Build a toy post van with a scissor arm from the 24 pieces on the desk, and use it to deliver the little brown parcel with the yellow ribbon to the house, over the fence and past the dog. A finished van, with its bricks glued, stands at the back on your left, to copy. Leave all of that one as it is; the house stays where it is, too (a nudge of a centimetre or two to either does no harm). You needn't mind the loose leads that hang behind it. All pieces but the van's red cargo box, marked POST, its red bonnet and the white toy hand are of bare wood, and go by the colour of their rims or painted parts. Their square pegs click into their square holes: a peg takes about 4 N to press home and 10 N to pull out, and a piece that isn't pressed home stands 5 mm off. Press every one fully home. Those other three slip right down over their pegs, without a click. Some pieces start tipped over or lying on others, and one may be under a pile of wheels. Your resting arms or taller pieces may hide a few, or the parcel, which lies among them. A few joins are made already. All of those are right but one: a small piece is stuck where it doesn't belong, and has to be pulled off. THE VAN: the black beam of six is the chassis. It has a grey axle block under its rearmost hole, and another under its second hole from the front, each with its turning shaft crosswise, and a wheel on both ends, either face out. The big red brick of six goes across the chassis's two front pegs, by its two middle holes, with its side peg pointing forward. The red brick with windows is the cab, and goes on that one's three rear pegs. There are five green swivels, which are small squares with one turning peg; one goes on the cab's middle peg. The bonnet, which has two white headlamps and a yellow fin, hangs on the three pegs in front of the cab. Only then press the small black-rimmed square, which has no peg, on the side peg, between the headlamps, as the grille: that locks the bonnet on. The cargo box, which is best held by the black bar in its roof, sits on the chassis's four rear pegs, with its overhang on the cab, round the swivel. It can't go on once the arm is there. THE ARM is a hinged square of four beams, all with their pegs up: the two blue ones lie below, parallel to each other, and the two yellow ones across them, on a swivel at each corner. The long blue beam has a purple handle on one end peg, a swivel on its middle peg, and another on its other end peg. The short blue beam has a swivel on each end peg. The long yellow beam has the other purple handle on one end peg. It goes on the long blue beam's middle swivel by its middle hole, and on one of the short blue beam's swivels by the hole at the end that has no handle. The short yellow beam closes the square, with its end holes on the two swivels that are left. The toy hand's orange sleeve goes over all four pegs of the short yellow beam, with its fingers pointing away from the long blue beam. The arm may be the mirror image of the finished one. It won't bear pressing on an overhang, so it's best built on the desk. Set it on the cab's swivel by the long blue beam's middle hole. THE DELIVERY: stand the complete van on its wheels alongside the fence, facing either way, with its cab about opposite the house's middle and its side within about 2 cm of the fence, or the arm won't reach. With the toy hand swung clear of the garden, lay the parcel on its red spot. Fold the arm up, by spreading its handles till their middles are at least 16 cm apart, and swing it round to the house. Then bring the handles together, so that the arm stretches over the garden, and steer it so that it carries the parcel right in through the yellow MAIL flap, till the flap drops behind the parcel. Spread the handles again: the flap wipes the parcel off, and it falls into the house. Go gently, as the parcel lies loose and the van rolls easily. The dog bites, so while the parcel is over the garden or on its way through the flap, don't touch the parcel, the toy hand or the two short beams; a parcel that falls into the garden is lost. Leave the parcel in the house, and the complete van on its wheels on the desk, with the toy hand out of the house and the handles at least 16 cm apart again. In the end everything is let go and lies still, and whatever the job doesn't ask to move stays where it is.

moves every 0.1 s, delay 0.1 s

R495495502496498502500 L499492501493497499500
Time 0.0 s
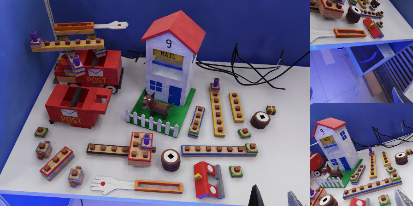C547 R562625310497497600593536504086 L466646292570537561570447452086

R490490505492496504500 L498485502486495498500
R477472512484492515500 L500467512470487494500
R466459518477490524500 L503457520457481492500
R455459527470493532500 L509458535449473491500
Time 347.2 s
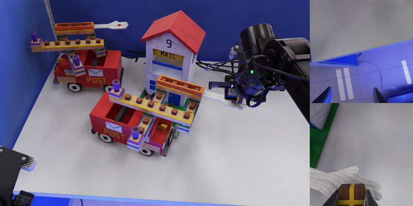C547 R557623373501587550600501497025 L432639313499582557595518475044

hold
hold
hold
R500502500
R500504500
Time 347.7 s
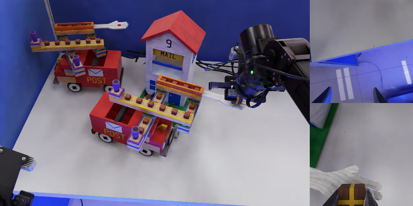C547 R557624372501587549600501497025 L432639313499582557595518475044

R500504501
R500502501
hold
hold
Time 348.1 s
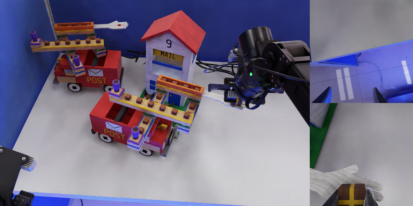C547 R557625373501587549600501497025 L432639313499582557595518475044

hold
hold
R500500500500499499515
R500500500500499499515
R500500500500500500512
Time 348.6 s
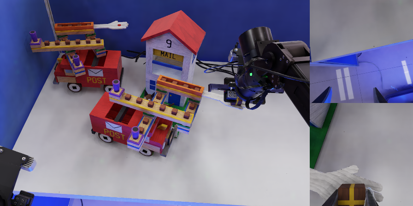C547 R557625373501587549600501497032 L432639313499582557595518475044

hold
hold
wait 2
R500493496 L504495505499504499500
R500487492 L509491509498507498500
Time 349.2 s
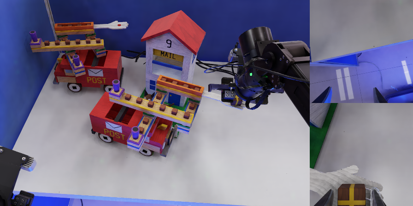C547 R557625372501587549600501497038 L432639313499582557595518475044

R500474487 L521479522497514496500
R500466484 L531472531496520494500
R492472487499502498500 L537468540497526491500
R484481490498504496500 L539469542497528490500
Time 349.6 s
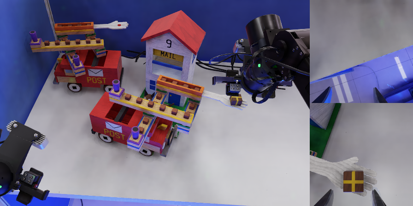C547 R557614369501586551600501497038 L440630323513584553590512458044

R464499490500510491500 L540470545499530488500
R450513487502515487500 L540472547500530487500
R439513484508516486500 L538475549503531485500
R440509482514517486500 L537477550505532484500
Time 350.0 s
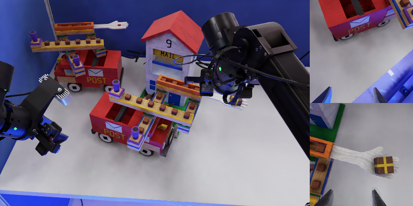C547 R541613365515584552599490487038 L454619343543580542571499430044

R443501478521515488500 L535481551508532481496
R443498474524512490500 L533484552511533478500
R444494471527509494500 L527491547514531476500
R444493469529506496500 L522495541515528476500
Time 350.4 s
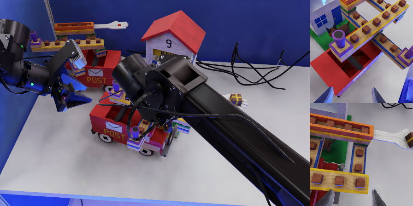C547 R516614355533566568594482471038 L465614366573562528539495408041

R446493466530503499500 L519498524511518483500
R448493463530500501500 L517499508506511489500
R458500468526499503500 L511494501504505494500
R468506473521499503500 L507492499502503496500
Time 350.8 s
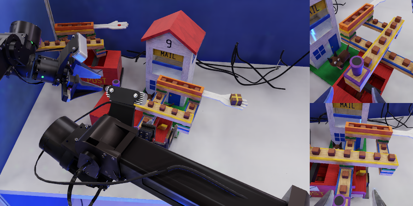C547 R495612340533539586594492467038 L470616376587546519521500402041

R485521488513500502500 L503494498501502497500
R498533499507501500500 L502495497
R504526508503501500500 L502496497
R506509512503501501500 L502496497
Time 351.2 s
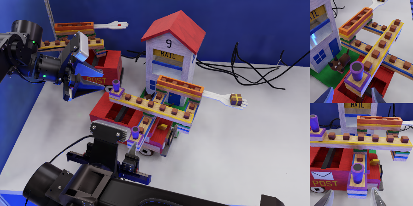C547 R489623336531528591595498468038 L471616376588544519520501402041

R504498509503501501500 L501497498
R502497504 L501498498
hold
R501498499
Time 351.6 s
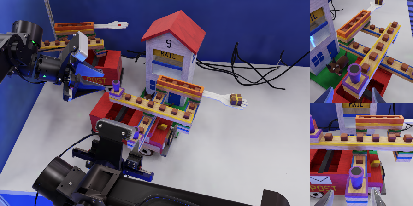C547 R490624339531527591595501468038 L472615376589543517519500402041

R501498499 L500498500
R501498499 L500498500
R501498499 L500498500
R501498500 L500498500
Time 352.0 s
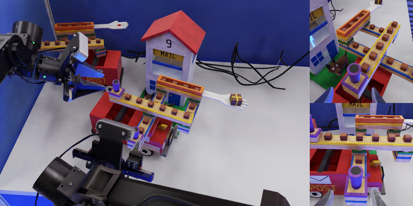C547 R490625339531527591595500468038 L472616375589543517519500402041

hold
hold
hold
hold
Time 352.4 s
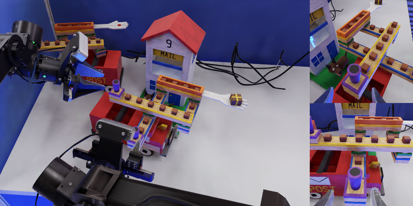C547 R490624339532526591594500467038 L472615376589542517519501402041

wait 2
R503502507 L507504501500499501500
R506504513500499501500 L515507502
R507505519 L521510504
R505506521 L521513506499498502500
R503506517 L515512506499498502500
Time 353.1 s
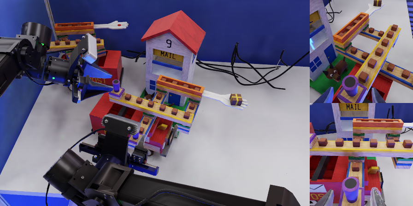C547 R493625344532525591594500467038 L478616376589542517518502402041

R501505512 L510510506499498502500
R499503507499498501495 L505509505499498502495
R499502503499499501495 L501509504499498502495
R499502501499499501495 L500508503499498502495
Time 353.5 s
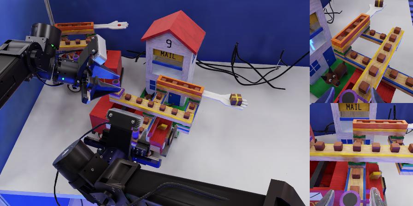C547 R494626347532525591594500467036 L481617376589543518518503402038

R499502501499499501495 L499508503498498501495
R498502501499499501495 L499507503499498501495
R499502501499499501495 L500506503499499501495
R499502500499499501495 L499504502499499501495
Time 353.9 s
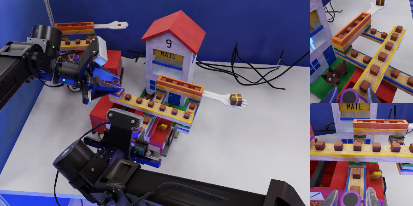C547 R494626348531526591595500468029 L481619377588543518519502402032

R499501500499499500495 L500503501499499501495
R499501500500500500495 L500503500499499501495
R500501500500500500495 L500503500499500500495
R500500500500500500495 L500501500500500500495
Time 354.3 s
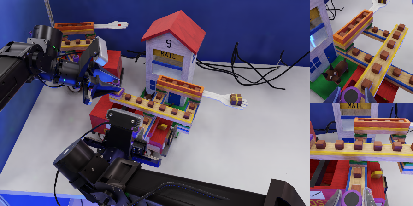C547 R494627348531526591595500468022 L481619377588544519520501402025

R500500500500500500495 L500500500500500500495
R500500500500500500495 L500500500500500500495
R500500500500500500495 L500500500500500500495
R500500500500500500495 L500500500500500500495
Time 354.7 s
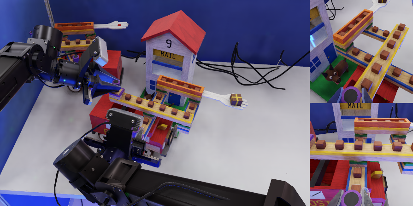C547 R494627348531526591595500468018 L481619377588544519520501402019

R500500500500500500495 L500500500500500500495
R500500500500500500508 L500500500500500500495
L501500500500501500495
L500500500500500500508
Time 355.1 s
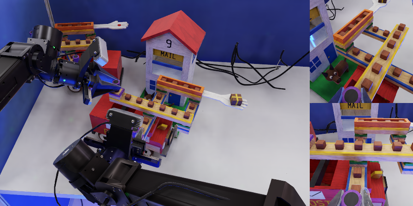C547 R494627348531526591595500468018 L481619377588544519520501402018

hold
hold
hold
hold
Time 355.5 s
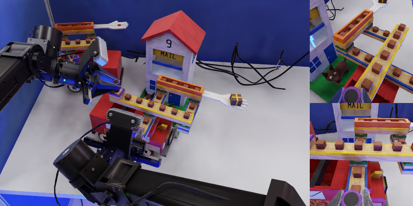C547 R494627348531526591595500468018 L481619377588544519520501402018

R501500499500499500500
R502500499500498500500
R504500499500496500500
R505501498500494500500
R507500498500491499500
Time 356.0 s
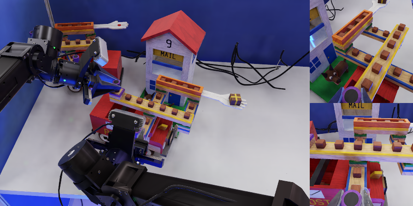C547 R495627347527526593596500471018 L481619377588544519520501402018

R508500498500489499500
R509500499500488500500
R509500499500487500500
R511500500500485499500
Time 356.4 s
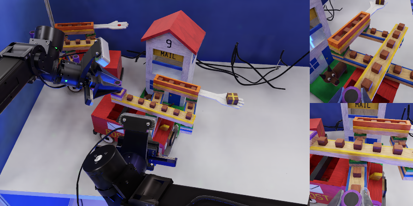C547 R499627346515527595599500485018 L482620377588544518519501402018

R512500500501485499500
R514500501501484499500 L498500500
R515499502501483499500 L498500499500498500500
R518499504501482499500 L498500498500495500500
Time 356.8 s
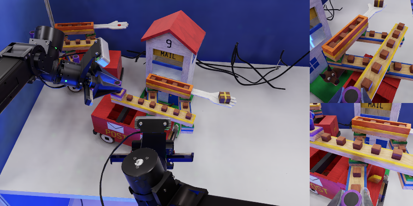C547 R504627345494527596600500506018 L482620376588544518520501402018

R519499506501481499500 L498499497501493500500
R520499509502480499500 L498499497501491500500
R521499511502480499500 L498499496501490500500
R521500513502479499500 L498499494501487499500
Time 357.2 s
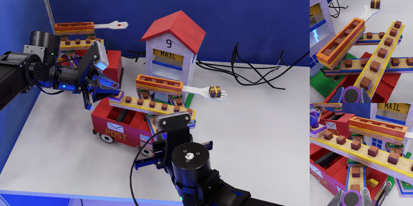C547 R510626347468527591595501532018 L481620374586545526529501404018

R521500514501479499500 L499499493501486499500
R519500515501480499500 L500499492501485499500
R518500515502481498500 L500499492501483499500
R514500516502482498500 L501499491501482499500
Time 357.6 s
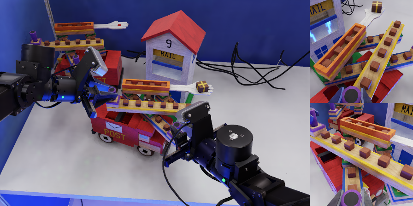C547 R517627352444527578582501558018 L479620370579545541546501411018

R512500516502482499500 L501499490501481499500
R510500516501484499500 L502499490500480499500
R509500515501484499500 L502499489500479499500
R508500516501485499500 L503499489501479499500
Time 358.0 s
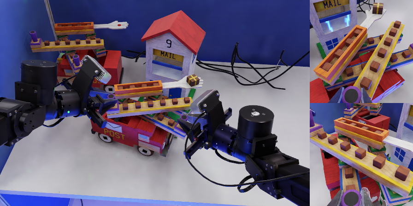C547 R521627357427526563566501575018 L479620365567545559566501425018

R507500516502484499500 L504500489501479499500
R506500516502484499500 L505499489501479498500
R505500516502484499500 L506500488500479498500
R503500515502485499500 L507500489500480498500
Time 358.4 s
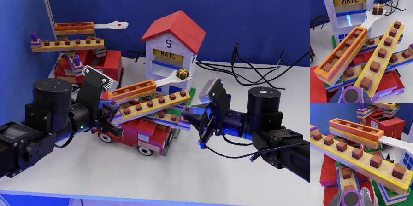C547 R523626363416526547549501587018 L481620359549544575583502444018

R503500515502485499500 L507500489500480499500
R502500514501486499500 L507500489500481499500
R501500513501486499500 L508501489500482499500
R500500512501487500500 L508501490500483498500
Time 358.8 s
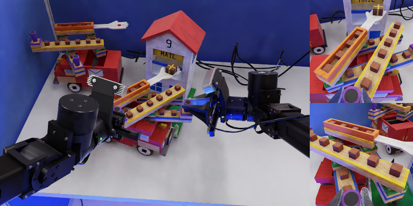C547 R523626369409527530532501595018 L484619355529544585594502466018

R501500511502488500500 L508500492500484498500
R501500509502489500500 L508500493500486499500
R501500508501490500500 L508500494500487499500
R501500506501492501500 L507500495500489499500
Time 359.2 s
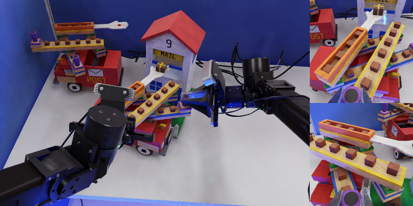C547 R522626374405527517517500598018 L486620351513544589599502485018

R501500504501493501500 L506500496500491499500
R501500503500495501500 L504500498500494499500
R502500502500496501500 L503500498500495499500
R502500501 L503500499
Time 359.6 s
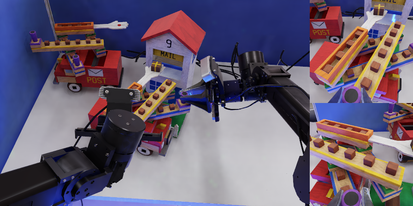C547 R522626376404527509510500600018 L488620350505545589600501494018

R502500500 L502500500
R502500500
R502500500
R502500500
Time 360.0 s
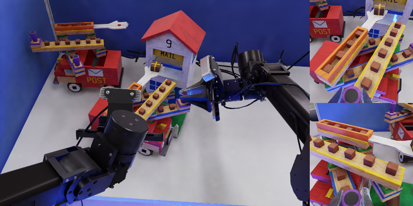C547 R522626376404527508509500600018 L488620350504545589600501495018

hold
hold
hold
hold
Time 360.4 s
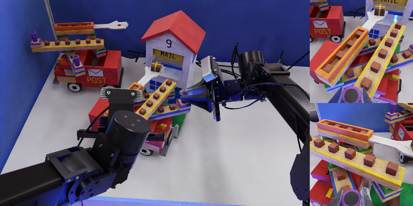C547 R522626376404527508508500600018 L488620350503544590600501496018

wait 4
R501500497500502500500 L500500500501502500500
R501500495500504500500 L499500500
R501500491500507499500 L498500501500504500500
R501500489500509499500 L497500502499505501500
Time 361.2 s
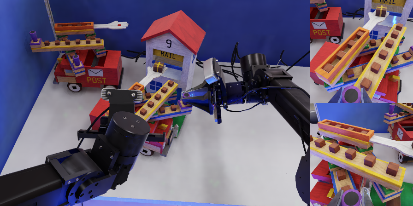C547 R523627374404525511511499599018 L489620350504544590600501495018

R500499488500510499500 L497500502500506501500
R498499489500510500500 L498500501500505500500
R497499492499508500500 L498500500500504500500
R497499494499506500500
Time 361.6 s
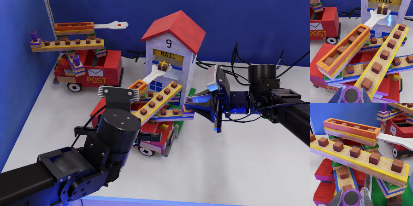C547 R525627370406526522523499597018 L488620351509544589599500489018

R496500496499503499500
R496500497
R496500498
R496500498
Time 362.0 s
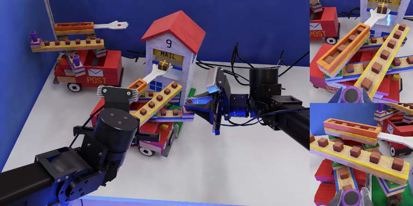C547 R525627369407526526526499597018 L487620351510544589599500489018

R497500498
R497500498
R497500499
R498500499
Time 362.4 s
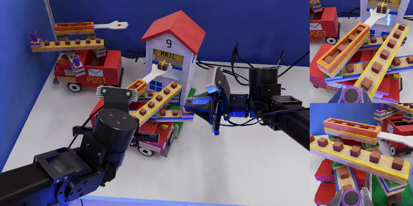C547 R524627369407526526527499596018 L487620351510544589599500488018

R498500499
hold
hold
R499500497500500501500
R499500496500502501500
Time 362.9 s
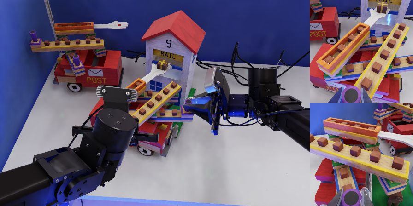C547 R524627369407527526527500596018 L487620351510544589599501488018

R499499494500504500500 L500500501500501500500
R499500492500505500500
R498500489501508501500 L500500501500503500500
R497499488501510501500 L499500502501503500500
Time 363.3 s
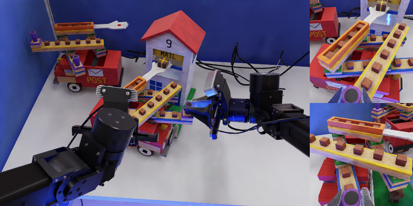C547 R524627366409527532533500594018 L487620351511544589599501487018

R495499486500511501500 L500500502501504500500
R494499485500512501500 L500499503500505500500
R492499484500512501500 L500499503500505500500
R491499484500512501500 L500500502500504499500
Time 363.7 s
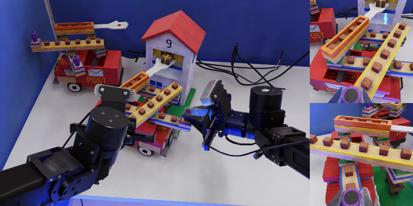C547 R523627360416527547548499588018 L486620351515544588599502483018

R489499485500512502500
R489499486500511502500
R488499488501510501500 L502499500500499500500
R488499489501510501500 L503499500
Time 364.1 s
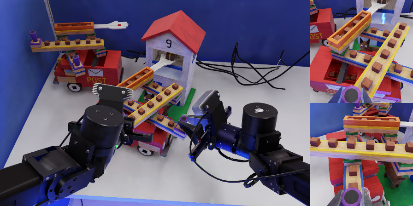C547 R520627355425527560562500578018 L485620352516544588598501481018

R488499490501509501500 L502500499500498499500
R489499491500509501500 L503500499500497499500
R490499494500507501500 L503500499
R491499495501506501500 L503500499500498500500
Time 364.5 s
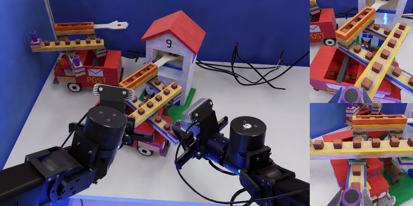C547 R516627351433527569572500569018 L486620352514544589599502484018

R493499497501504501500 L503500499
R494499497501503501500 L503500499500499499500
R496499498 L503500500
R497499499 L503500500
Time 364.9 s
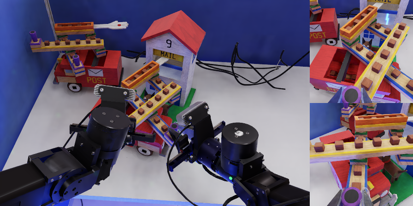C547 R515627350438527574577500564018 L486620351512544589599502486018

R497499500 L502500500
R497499500
R497499500
R497499500
R497499500
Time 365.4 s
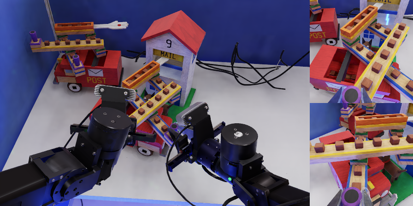C547 R515627350438527574577500564018 L486620351512544589599501486018

R498499500
R498499499
hold
hold
